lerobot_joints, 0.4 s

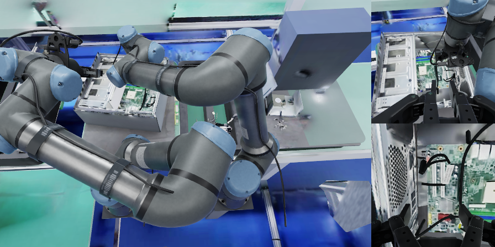R joints -42 -115 -92 -72 85 -121, 513 105 120, -3 -16 -99, 19 97 -17, 73. L joints -28 -49 -119 -103 49 77, 366 260 387, 57 -33 -75, -32 -93 16, 21. Camera -178 -24 986, 47 -3 -88, -6 -100 0
{"right_j1.pos": -41.7, "right_j2.pos": -115.1, "right_j3.pos": -91.7, "right_j4.pos": -71.7, "right_j5.pos": 85.0, "right_j6.pos": -121.1, "right_grip.pos": 83, "left_j1.pos": -28.3, "left_j2.pos": -49.1, "left_j3.pos": -119.1, "left_j4.pos": -102.6, "left_j5.pos": 48.9, "left_j6.pos": 76.6, "left_grip.pos": 24}

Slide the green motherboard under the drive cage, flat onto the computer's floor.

{"right_j1.pos": -41.7, "right_j2.pos": -114.8, "right_j3.pos": -91.2, "right_j4.pos": -72.6, "right_j5.pos": 84.9, "right_j6.pos": -121.1, "right_grip.pos": 82, "left_j1.pos": -28.3, "left_j2.pos": -49.1, "left_j3.pos": -119.1, "left_j4.pos": -102.6, "left_j5.pos": 48.9, "left_j6.pos": 76.6, "left_grip.pos": 24}
